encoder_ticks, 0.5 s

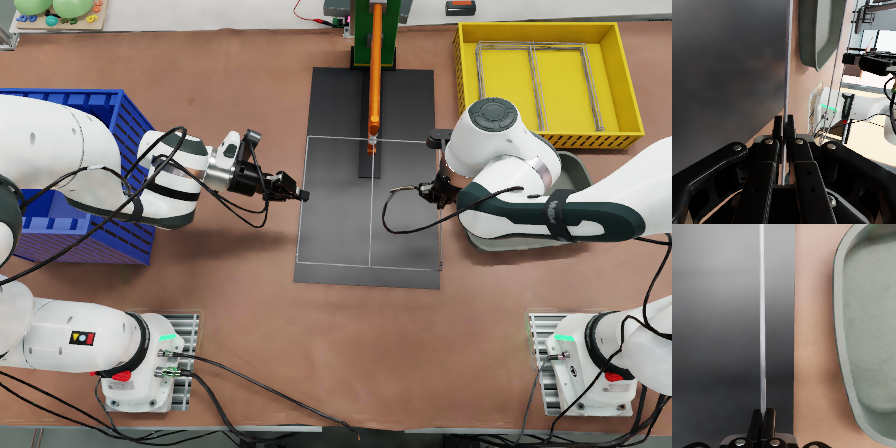R joints 29 -4 19 -144 2 140 49, 305 -184 167, 0 0 -100, -6 -100 0, 4. L joints -4 6 -24 -148 -95 126 58, 327 138 172, -12 -88 -46, -3 -46 88, 6. Camera -48 32 1041, 33 3 -94, 0 -100 -3
2377,2000,2265,406,2076,3644,2611,4,2001,2121,1771,364,964,3479,2709,6

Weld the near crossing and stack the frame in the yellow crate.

2361,1996,2258,438,2074,3586,2584,0,1979,2164,1748,422,938,3503,2686,0
